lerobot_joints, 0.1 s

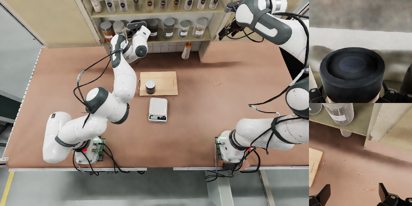R joints -21 -1 28 -105 4 113 -12, 595 -429 411, 18 6 -98, 32 -95 0, 84. L joints 97 -65 -108 -93 -7 173 -61, 780 156 325, 92 15 -36, 16 -99 0, 85. Camera -92 24 1048, 36 1 -93, -1 -100 -1
{"right_j1.pos": -20.9, "right_j2.pos": -1.5, "right_j3.pos": 28.2, "right_j4.pos": -104.6, "right_j5.pos": 3.5, "right_j6.pos": 113.4, "right_j7.pos": -11.9, "right_grip.pos": 100, "left_j1.pos": 96.5, "left_j2.pos": -65.3, "left_j3.pos": -107.8, "left_j4.pos": -93.5, "left_j5.pos": -6.8, "left_j6.pos": 172.7, "left_j7.pos": -61.3, "left_grip.pos": 100}

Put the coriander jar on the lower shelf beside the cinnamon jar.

{"right_j1.pos": -20.9, "right_j2.pos": -1.5, "right_j3.pos": 28.2, "right_j4.pos": -104.6, "right_j5.pos": 3.5, "right_j6.pos": 113.4, "right_j7.pos": -11.9, "right_grip.pos": 100, "left_j1.pos": 93.3, "left_j2.pos": -64.3, "left_j3.pos": -106.9, "left_j4.pos": -98.3, "left_j5.pos": -6.9, "left_j6.pos": 174.0, "left_j7.pos": -61.1, "left_grip.pos": 100}
